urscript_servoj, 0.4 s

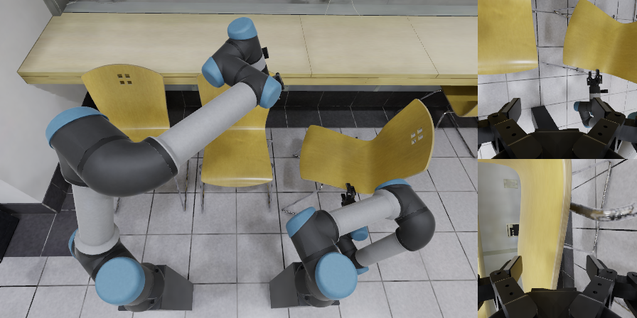R joints -250 10 96 -248 -34 57, 482 -635 -293, 93 -13 -35, -34 5 -94, 76. L joints -222 -65 71 -109 -105 -43, 580 -137 306, 0 -34 -94, -2 -94 34, 85. Camera -81 -11 988, 51 -3 -86, -2 -100 2
servoj([-4.3602, 0.1794, 1.6688, -4.3201, -0.5906, 0.9901]) # right
rq_move(28) # right
servoj([-3.8831, -1.1343, 1.2307, -1.9044, -1.8292, -0.7560]) # left
rq_move(0) # left

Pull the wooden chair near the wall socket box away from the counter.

servoj([-4.3159, 0.1906, 1.6121, -4.3139, -0.6257, 1.0376]) # right
rq_move(148) # right
servoj([-3.8831, -1.1343, 1.2317, -1.9051, -1.8286, -0.7560]) # left
